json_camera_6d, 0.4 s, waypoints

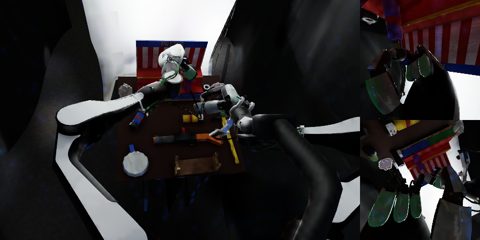R 75 -65 824, -88 -44 20, -45 60 -66, 48, tips 45 108 70, 47 36 75, 21 76 6, 35 73 -11, 48 72 -25. L 41 -188 892, 80 -4 60, -38 -81 46, 34, tips 31 -100 73, 31 -39 76, 20 -73 13, 36 -71 1, 49 -73 -16. Camera 800, 13 -54 -83
{"right": {"position": [0.075, -0.065, 0.824], "rotation": [-0.171, 0.671, 0.722, -0.448, 0.599, -0.663], "gripper": 0.048, "thumb": [0.045, 0.108, 0.070], "index": [0.047, 0.036, 0.075], "middle": [0.021, 0.076, 0.006], "ring": [0.035, 0.073, -0.011], "little": [0.048, 0.072, -0.025]}, "left": {"position": [0.041, -0.188, 0.892], "rotation": [-0.466, 0.590, 0.659, -0.377, -0.806, 0.455], "gripper": 0.034, "thumb": [0.031, -0.100, 0.073], "index": [0.031, -0.039, 0.076], "middle": [0.020, -0.073, 0.013], "ring": [0.036, -0.071, 0.001], "little": [0.049, -0.073, -0.016]}}

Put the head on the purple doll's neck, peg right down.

{"right": {"position": [0.075, -0.065, 0.824], "rotation": [-0.173, 0.670, 0.722, -0.446, 0.600, -0.664], "gripper": 0.055, "thumb": [0.045, 0.108, 0.070], "index": [0.047, 0.037, 0.075], "middle": [0.021, 0.076, 0.006], "ring": [0.035, 0.073, -0.011], "little": [0.048, 0.072, -0.025]}, "left": {"position": [0.044, -0.191, 0.894], "rotation": [-0.391, 0.607, 0.692, -0.386, -0.791, 0.475], "gripper": 0.000, "thumb": [0.031, -0.100, 0.073], "index": [0.031, -0.039, 0.076], "middle": [0.020, -0.073, 0.013], "ring": [0.036, -0.071, 0.001], "little": [0.049, -0.073, -0.016]}}
